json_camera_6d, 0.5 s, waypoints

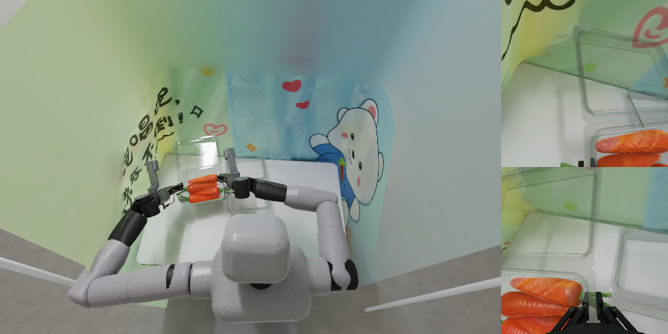R -132 40 1248, -39 -13 91, 92 -10 38, 8. L -333 85 1229, 22 -21 95, 94 -20 -27, 8. Camera 1259, 0 -50 -86
{"right": {"position": [-0.132, 0.040, 1.248], "rotation": [-0.037, -0.987, -0.158, 0.922, -0.095, 0.375], "gripper": 0.008}, "left": {"position": [-0.333, 0.085, 1.229], "rotation": [-0.245, -0.957, -0.157, 0.943, -0.198, -0.266], "gripper": 0.008}}

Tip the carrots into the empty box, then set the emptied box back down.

{"right": {"position": [-0.075, 0.038, 1.238], "rotation": [0.021, -0.954, -0.300, 0.935, -0.088, 0.344], "gripper": 0.000}, "left": {"position": [-0.276, 0.071, 1.227], "rotation": [-0.182, -0.940, -0.288, 0.947, -0.089, -0.309], "gripper": 0.000}}
